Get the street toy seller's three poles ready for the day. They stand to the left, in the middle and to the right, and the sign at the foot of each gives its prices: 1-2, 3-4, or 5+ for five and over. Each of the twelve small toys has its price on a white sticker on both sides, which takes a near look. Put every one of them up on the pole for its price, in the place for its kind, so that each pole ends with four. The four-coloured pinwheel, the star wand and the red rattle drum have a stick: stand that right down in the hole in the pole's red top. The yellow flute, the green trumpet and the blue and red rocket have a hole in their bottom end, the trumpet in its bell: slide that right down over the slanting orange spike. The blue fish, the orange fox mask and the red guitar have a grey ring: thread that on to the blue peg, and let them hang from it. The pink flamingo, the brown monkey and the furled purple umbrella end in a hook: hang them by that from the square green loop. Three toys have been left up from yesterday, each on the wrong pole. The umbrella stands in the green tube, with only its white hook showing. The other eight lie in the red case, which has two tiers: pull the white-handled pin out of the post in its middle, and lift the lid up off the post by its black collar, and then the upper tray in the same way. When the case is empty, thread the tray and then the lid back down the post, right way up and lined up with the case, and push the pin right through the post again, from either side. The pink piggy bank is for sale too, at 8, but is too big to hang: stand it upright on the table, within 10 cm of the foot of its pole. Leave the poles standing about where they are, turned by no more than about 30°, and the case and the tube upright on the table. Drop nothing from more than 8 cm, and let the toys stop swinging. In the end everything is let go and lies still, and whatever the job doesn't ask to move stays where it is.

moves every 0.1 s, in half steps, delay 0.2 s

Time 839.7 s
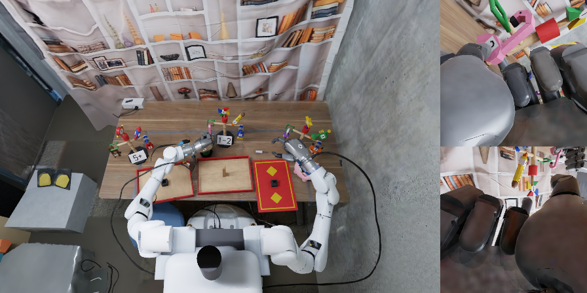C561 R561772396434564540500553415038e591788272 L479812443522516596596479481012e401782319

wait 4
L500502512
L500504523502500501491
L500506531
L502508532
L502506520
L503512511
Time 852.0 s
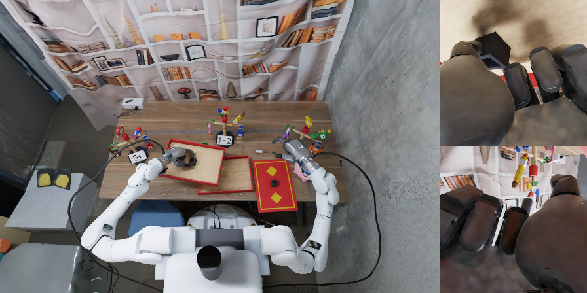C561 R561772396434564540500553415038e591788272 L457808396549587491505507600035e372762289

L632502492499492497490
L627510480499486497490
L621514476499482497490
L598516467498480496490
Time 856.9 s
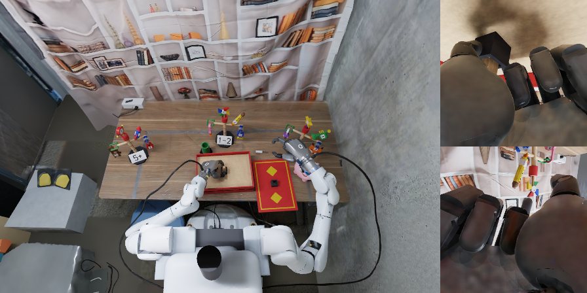C561 R561772396434564540500553415038e591788272 L498833391550586505480506598035e402792295

L500516500
L500516500
L499514497
L500510500
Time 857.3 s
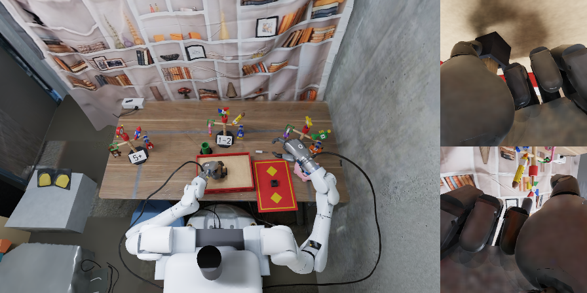C561 R561772396434564540500553415038e591788272 L498836391550586505480506598035e402793295

L500506500
hold
hold
hold
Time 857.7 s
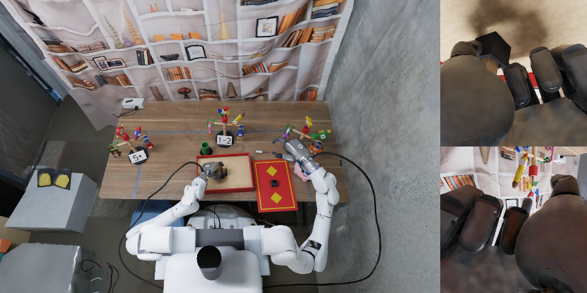C561 R561772396434564540500553415038e591788272 L498838391550586505480506598035e402793294

L498502496501500498518
L496502495501500498518
L496502495500500500515
hold
hold
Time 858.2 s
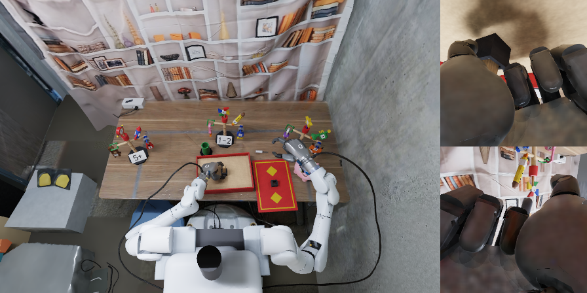C561 R561772396434564540500553415038e591788272 L497838391551586505480506598045e402793293

hold
R505530491492504486500 L491484499
R510562480486506473500 L484472499
R514600466478510456506 L467448503500502500500
R517622457473514445506 L455432505
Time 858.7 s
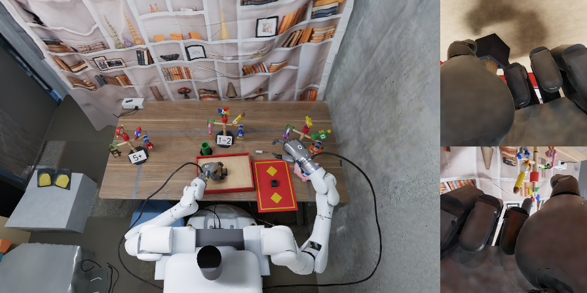C561 R561777395439569539501550413038e591788270 L496837391551586505480506598046e400792293

R516630451470514442513 L419426525501510498500
R513628452472514443511 L395430536500518496500
R508630453471514444513 L366432546505514496500
R502632452470512446509 L364434541508508491500
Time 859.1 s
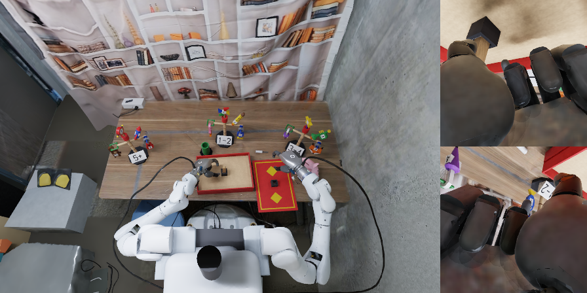C561 R567802387475593527507530405047e591786260 L486825391553585499487509599046e390785292

R496614457474510454505e494498482 L365436529512504488493
R490600463477508460500e496500495 L364436522515502488493
R486572473484504473500 L368430515517502487495
R484548481489500484500 L373426511521500485500
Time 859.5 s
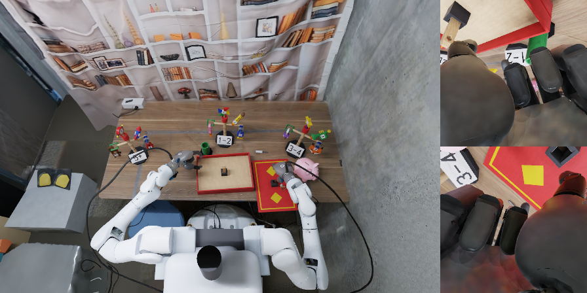C561 R572827379515598509503509400057e588786255 L463812397560580499496504600043e376770285

R491520492495500492500 L378420507526500485500
R494506499 L382416500527498484500e496486453
L389410493528498485500e502496459
L395406487531500484500
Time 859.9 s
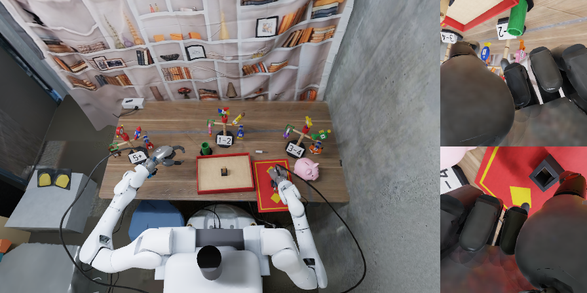C561 R571836376525597502502502400058e588786255 L441796398569572509499488599040e372763274

L413414481530500486500
L424426482528498489500
L451448484520500494500
L466464491514500497500
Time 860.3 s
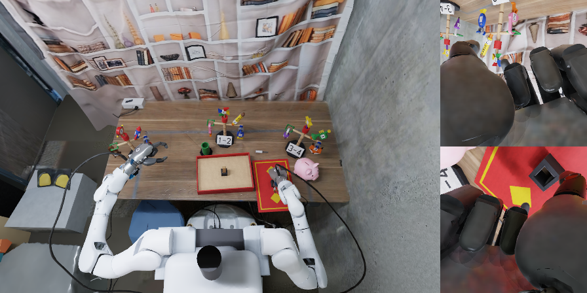C561 R571836376525597502502502400058e588786255 L423778394576561523498468595040e373764269

L484484495507500497500
L493492500
hold
hold
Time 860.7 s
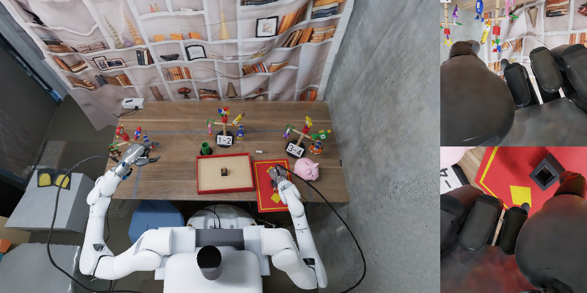C561 R571836376525597502502502400058e588786255 L418772392577557527497460592040e374765267

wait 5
R503522499
R507538500
R506540494
R506534494
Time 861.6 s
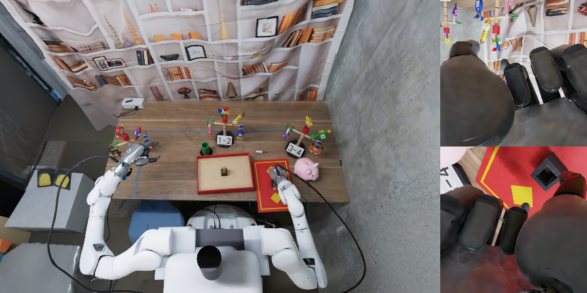C561 R571838377526597503503503400058e587786255 L417772393578557527497460592040e374765268

R505530496
R505528496
R503524495
R502514497
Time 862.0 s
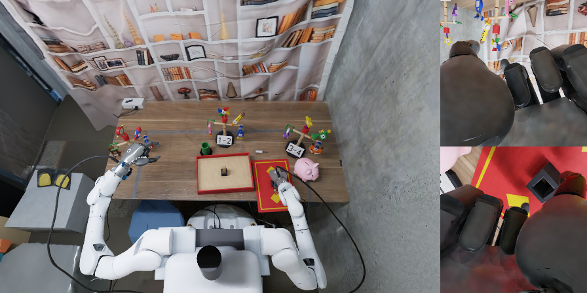C561 R573844376526597503503502400058e587786254 L417772393578557527497460592040e374765268

R500514496
R501514498
R502518497
R502514497
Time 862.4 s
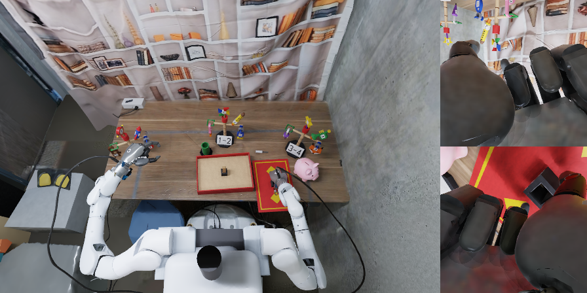C561 R573846376526597503503502400058e587787254 L417772393578557527497460592040e374765268

R498508499499500502491
R496504500500500500491
R494502501500500500486
R493502500499500502491
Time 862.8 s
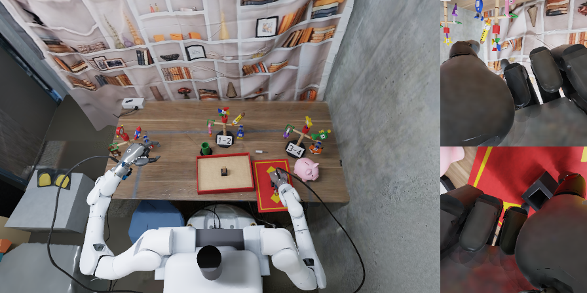C561 R574848376526597503503502400053e587787254 L417772393578557527497460592040e374765268

R494500501499500502460
R497500501500500500461
R498502499500500500468
R499502497500500500468
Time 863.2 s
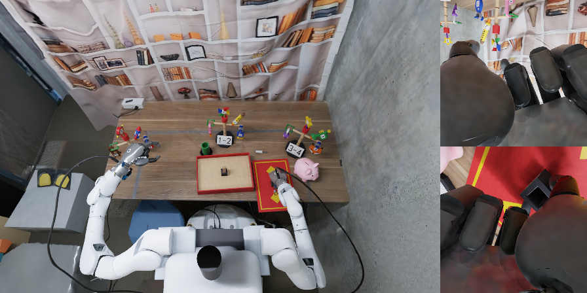C561 R573848377526597503503502400035e586787255 L417772393578557527497460592040e374765268

R499502497499500502468
hold
hold
hold
hold
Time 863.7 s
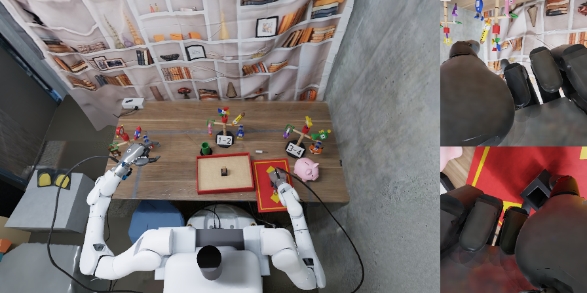C561 R573848377525597503503502400035e586787255 L417772393578557527497460592040e374765268

R500492500
R500482500
R500468500
R500456504
R503460507
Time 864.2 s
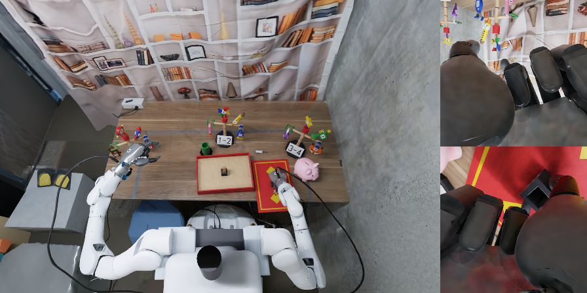C561 R573847376525597501502501400035e586787255 L417772393578557527497460592040e374765268

R503470507
R501482506
R501490506
R501494506
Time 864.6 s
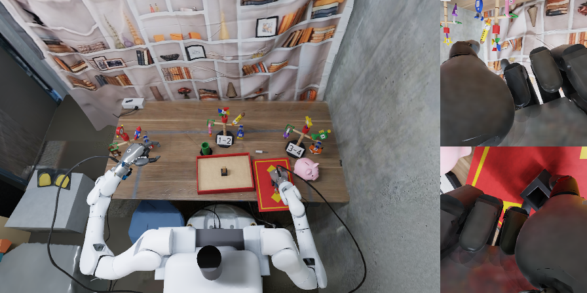C561 R573842376525597501502501400035e587786255 L417772393578557527497460592040e374765268

R501494506
R500494504
R500494504
R500494504
R501496503
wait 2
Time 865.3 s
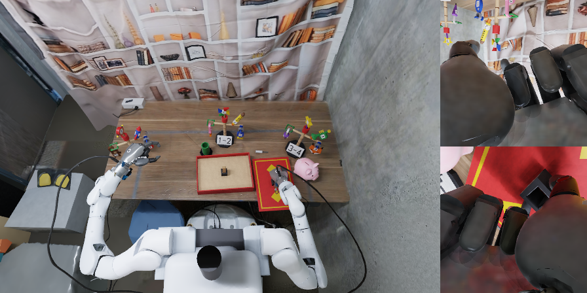C561 R573841376525597502503501400035e588786255 L417772393578557527497460592040e374765268

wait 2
R499476502
R498452503
R494416510503496499490
R492396514503494499490
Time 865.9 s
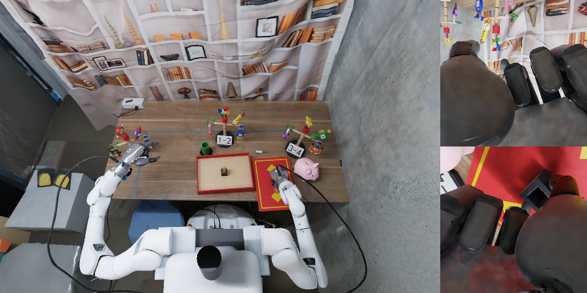C561 R572838376525597501503501400035e588786256 L417772393578557527497460592040e374765268

R484384518504490498490
R478386520502488497490
R469390521503482499490e560460563
R460394523503478499490e571444567
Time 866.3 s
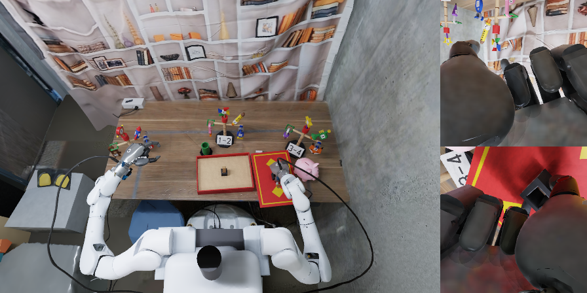C561 R569819378525597502508501400035e594784263 L417772393578557527497460592040e374765268

R453404523502474497490
R440410524503468499490
R425424527503460499490e554422580
R418438530503458499490e557400582
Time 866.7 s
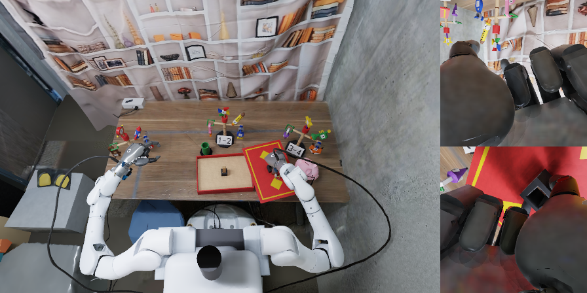C561 R560799381523597507525501403035e605774277 L417772393578557527497460592040e374765268

R415458527501456498490
R412472525498452499490
R408486523498450499490
R410496524498452499490
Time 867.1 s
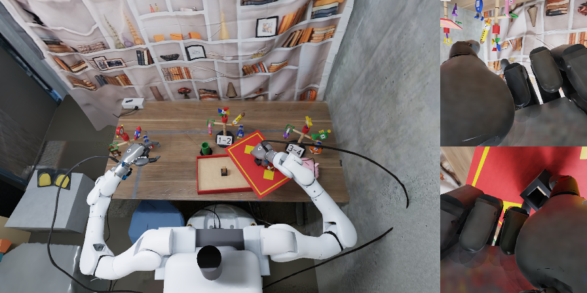C561 R542787386520597516554503416035e613759293 L417772393578557527497460592040e374765268

R406512519498452499490
R404518518497450501490
R408528516497450501490
R414534518498450499490
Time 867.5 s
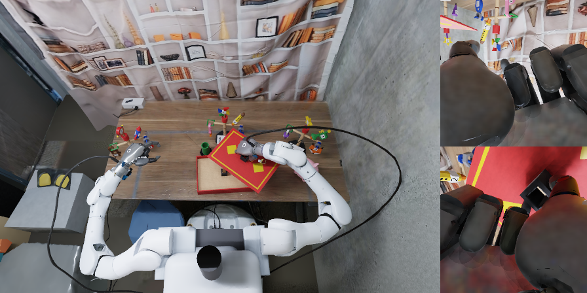C561 R524786390513597522579503439035e609755313 L417772393578557527497460592040e374765268

R418544515498450499490e432508587
R421550514498452499490e428502582
R433566510498452499490
R437578503498452499490
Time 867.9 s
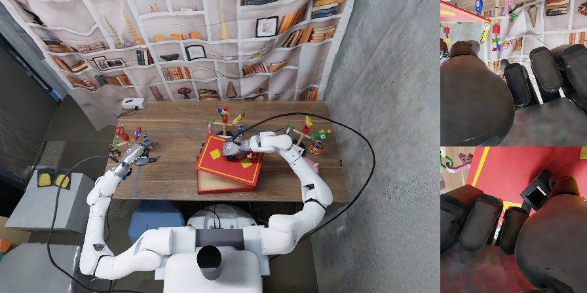C561 R507792394504597525595503470035e596759331 L417772393578557527497460592040e374765268

R471582494497464498490
R497578486496474500490
R516554489497488501490e504500498
R515530488e526486492
